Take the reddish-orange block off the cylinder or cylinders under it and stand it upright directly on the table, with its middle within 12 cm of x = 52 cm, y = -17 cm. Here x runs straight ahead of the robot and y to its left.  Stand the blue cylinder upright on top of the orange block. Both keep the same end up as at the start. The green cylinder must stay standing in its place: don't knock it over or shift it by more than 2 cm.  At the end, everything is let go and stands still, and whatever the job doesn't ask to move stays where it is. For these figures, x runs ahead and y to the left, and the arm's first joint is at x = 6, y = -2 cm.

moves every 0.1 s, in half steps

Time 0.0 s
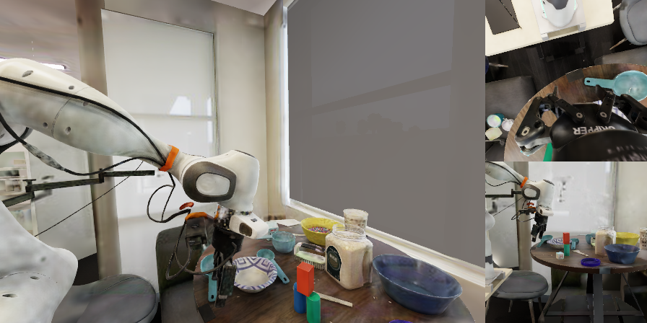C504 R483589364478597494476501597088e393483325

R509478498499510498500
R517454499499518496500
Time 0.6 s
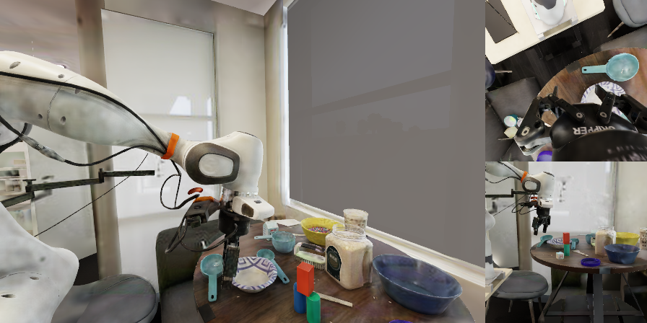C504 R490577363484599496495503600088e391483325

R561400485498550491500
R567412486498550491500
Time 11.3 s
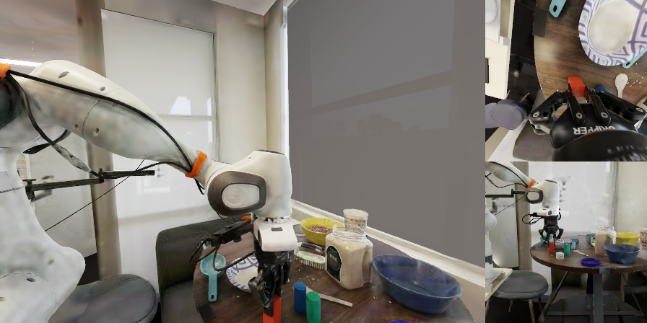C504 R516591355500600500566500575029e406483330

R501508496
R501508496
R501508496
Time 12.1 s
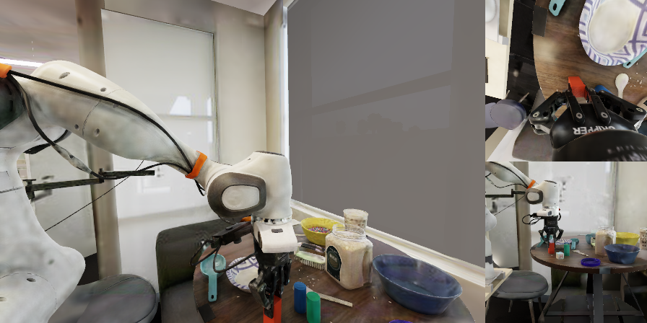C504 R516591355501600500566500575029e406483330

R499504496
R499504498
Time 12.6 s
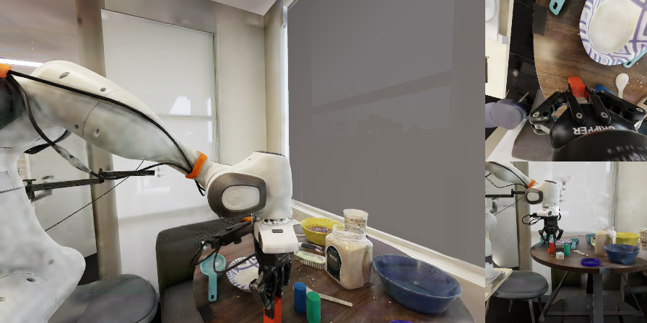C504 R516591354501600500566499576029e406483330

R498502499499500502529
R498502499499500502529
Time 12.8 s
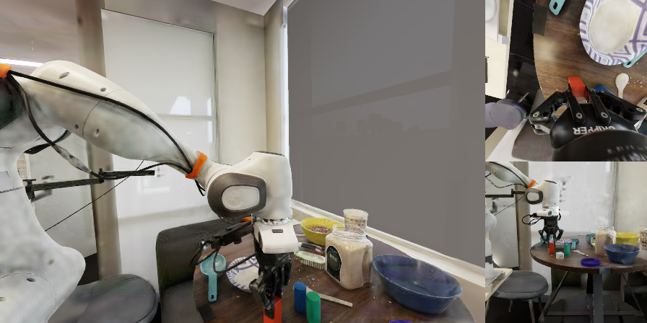C504 R516591354501600500566500576033e406483330

R498502499499500502529
R500498500500500500521
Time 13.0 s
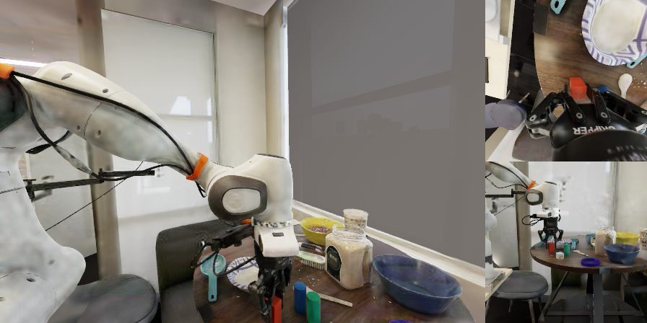C504 R516593354499600500566501575050e407483330

R503492503501500498512
R503488505
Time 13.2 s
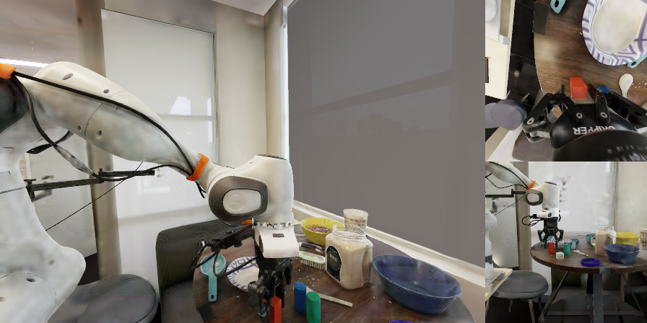C504 R516593354499600500566501575059e407483330

R503488505
R501488504
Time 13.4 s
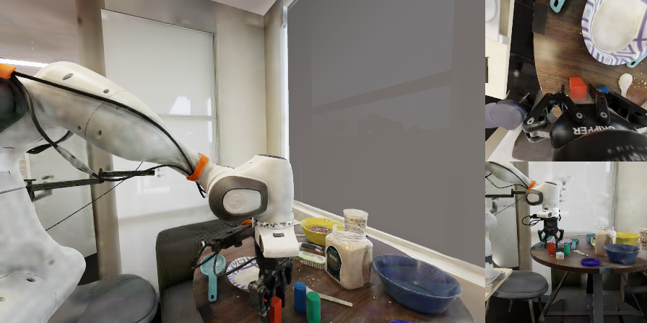C504 R516593354500600500566500575059e407483330

R501488504
R499492504
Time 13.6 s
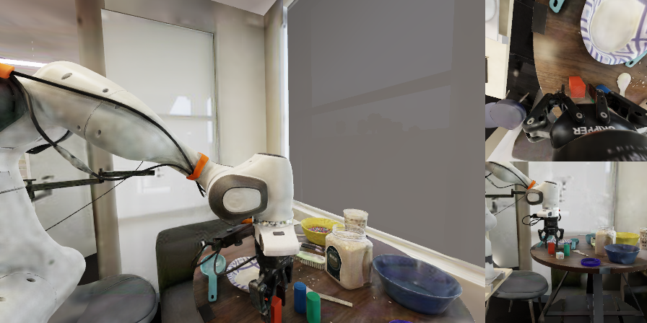C504 R516592354500600500566500575059e407483330

R497494503
R496498501
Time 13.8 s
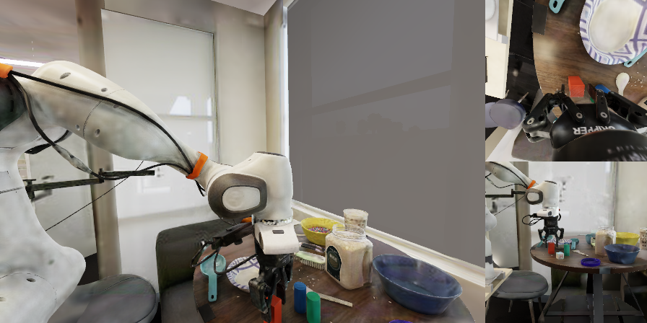C504 R516591354501600500565499576059e406483330

R496500501
R496502501
R496502501
R496502501
R496502501
R496502501
R496502501
R496502501
R496502501
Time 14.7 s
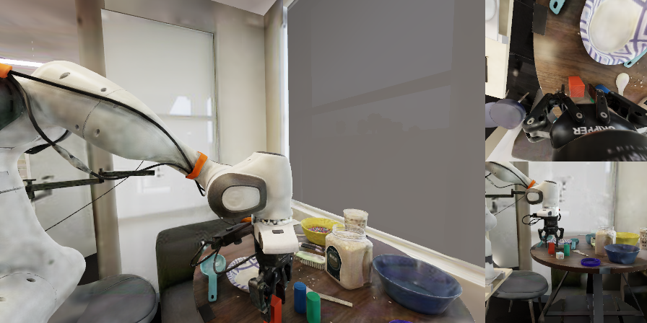C504 R516591354501600500565500576059e406483330

hold
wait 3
R500476500
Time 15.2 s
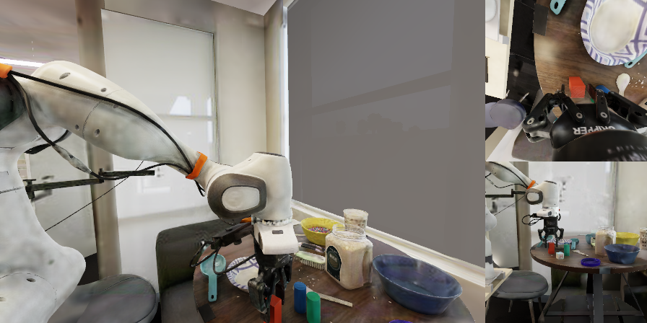C504 R516591354500600500565500576059e406483330

R500452500
R511420505
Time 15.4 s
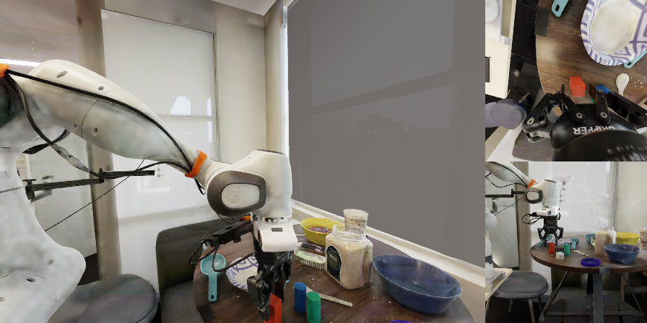C504 R515589354500600500565500576059e405483330

R521396513
R548416529500504500500
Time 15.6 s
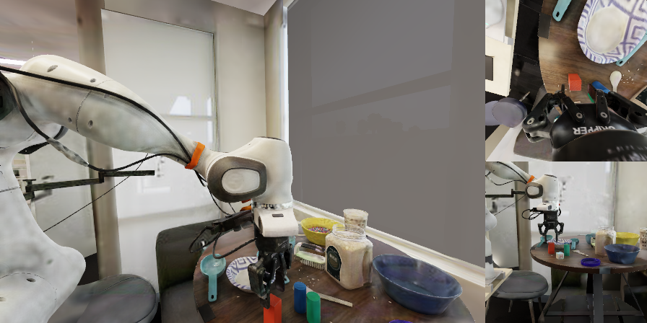C504 R516584354500600500565500576059e403483330

R564446538500508500500
R573480542501508502500
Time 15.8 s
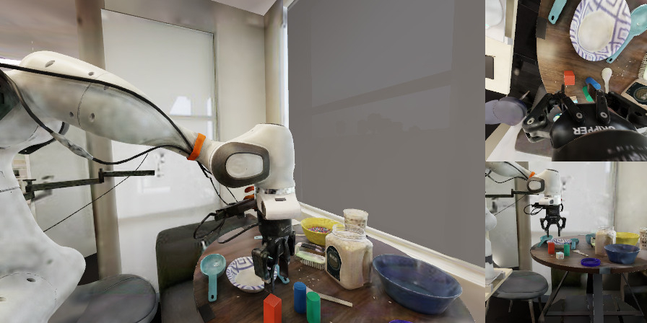C504 R519576357502600500566499575059e404483330

R561502535501506504500
R560514530501506504500
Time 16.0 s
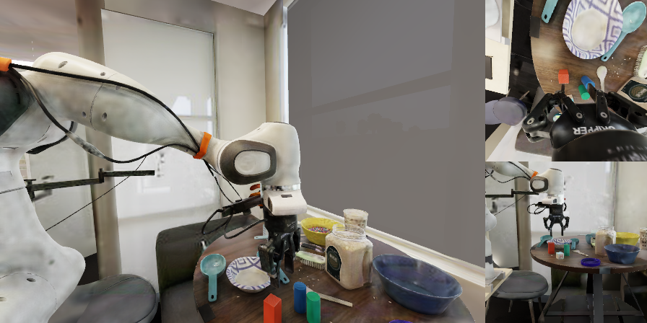C504 R523576359502600500567499574059e408483331

R554514528501506504500
R552510528501506502500
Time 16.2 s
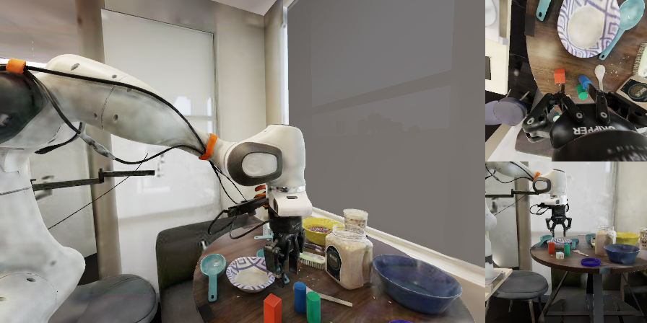C504 R525577360501600499568500573059e411483332

R548506527501506502500
R543504523
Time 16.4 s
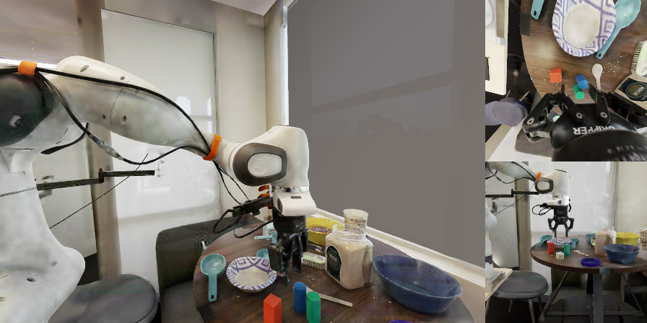C504 R528577362501600499569500573059e414483333

R540504520
R536504519
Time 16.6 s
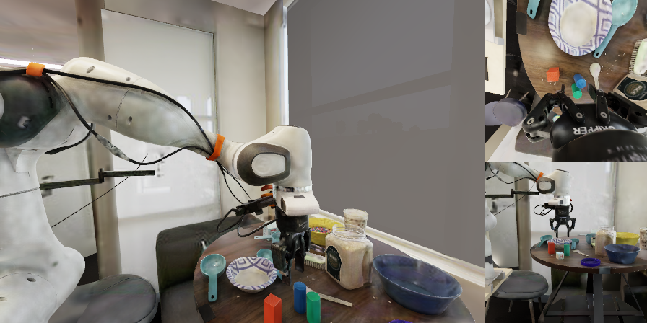C504 R529577362501600499569500572059e415484333

R534506518
R534506518501504502500
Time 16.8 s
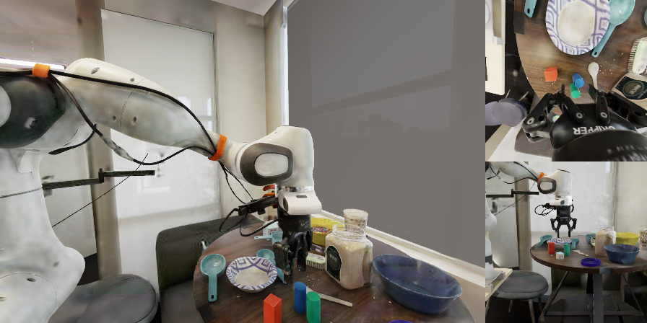C504 R531577363501600499569500572059e417484333

R528506517
R523504513
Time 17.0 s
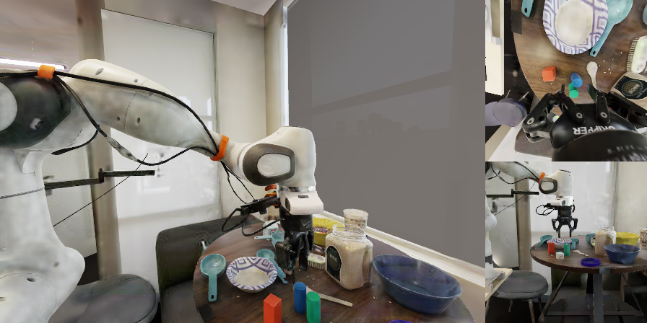C504 R532578364501600499569500572059e418484334

R520504510
R516504509
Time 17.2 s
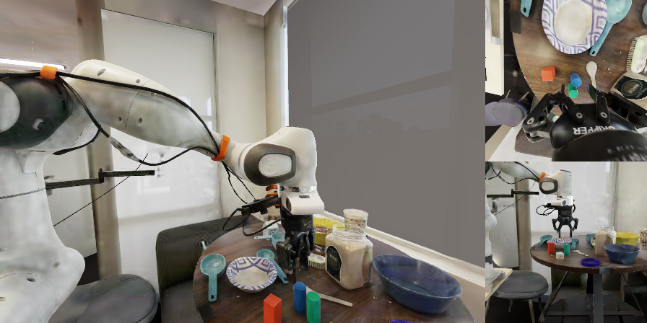C504 R532578364501600499570500572059e419484334

R514504508
R514504508
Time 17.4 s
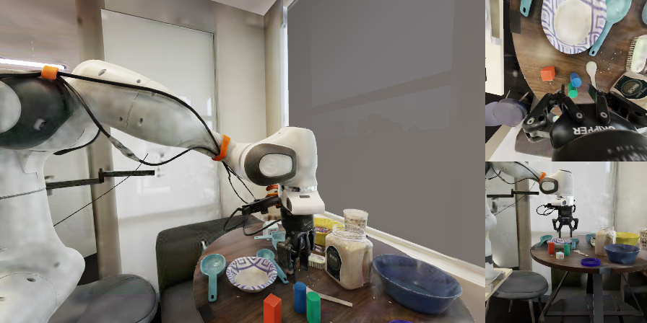C504 R533578364501600499570500572059e419484334

R512504508
R510502507
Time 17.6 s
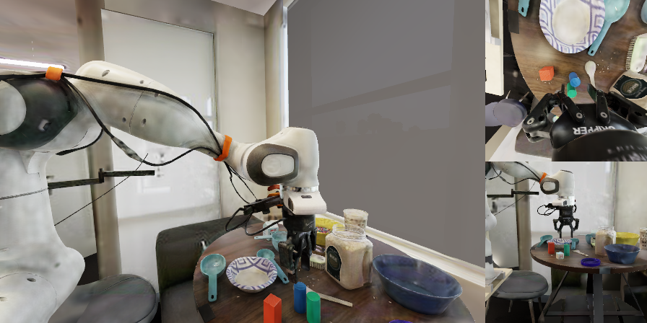C504 R534578365500600499570500571059e420485334

R507502504
hold
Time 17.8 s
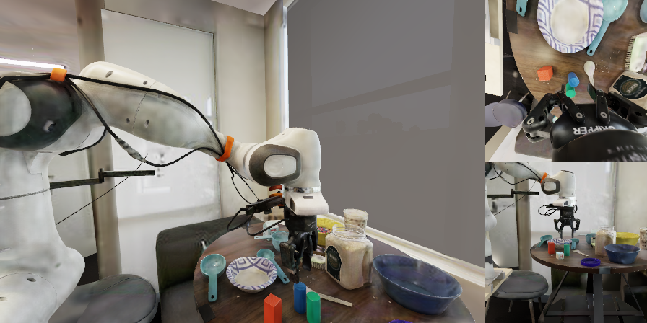C504 R535578365500600500570500571059e421485335

hold
R496498499
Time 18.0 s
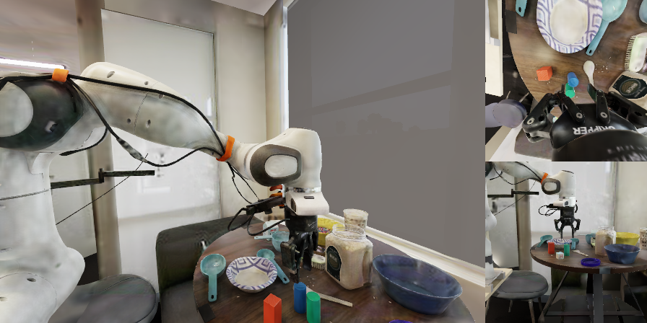C504 R535578365500600500570500571059e422485335

R496498499
R497498497
R497498497
R497498497
R497498497
R497498497
R497498497
R496498499
R497522497
R497540497
R497554497
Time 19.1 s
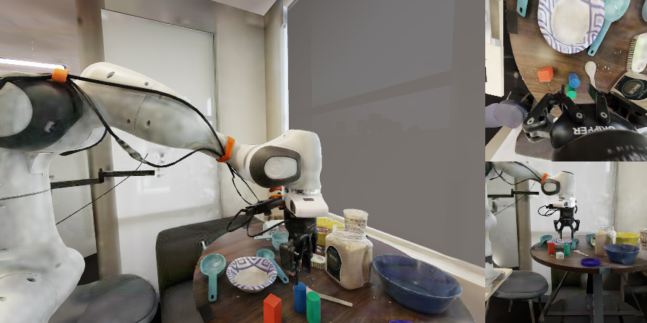C504 R534580365499600500570501571059e422485335

R504558499
R510556503
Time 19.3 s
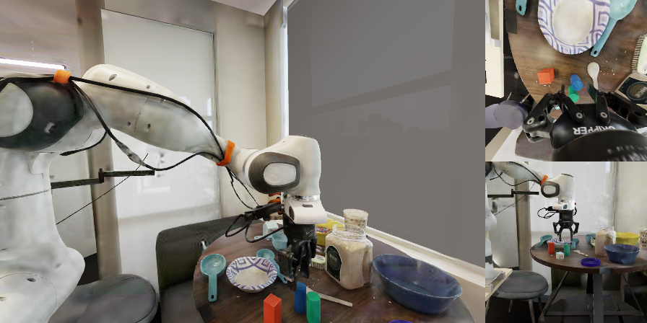C504 R533584365498600500571502571059e422485335

R512550503
R513542504
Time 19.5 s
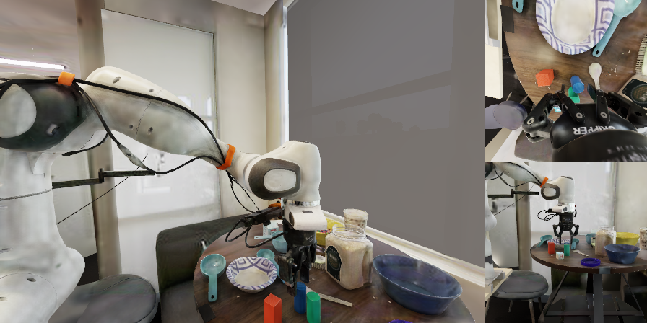C504 R533586365498600500571502571059e423485335

R513536504
R513534504
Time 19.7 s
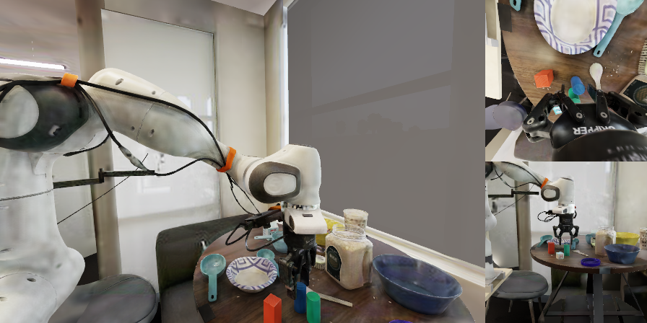C504 R533588365498600500571502571058e423485335

R513534504
R513534504
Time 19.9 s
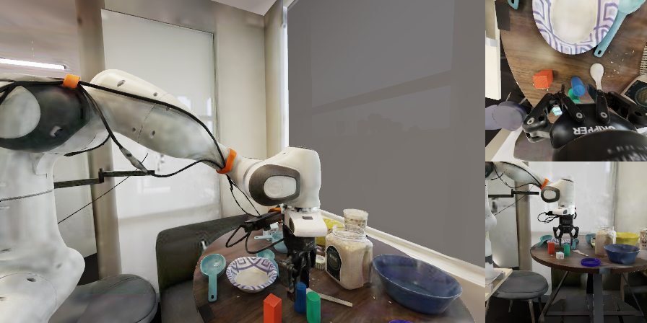C504 R533589365498600500571502571058e424486335

R513528504
R513522504
